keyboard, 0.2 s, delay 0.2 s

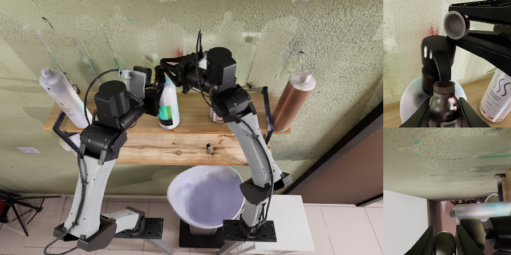R -83 421 500, -84 2 55, 0 100 -4, 19. L -113 475 461, 43 22 87, 90 -12 -41, 23. Camera 990, -2 83 55, 100 2 0

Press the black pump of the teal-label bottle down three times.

R> r22 s4 i4 j4 x7 L> x6
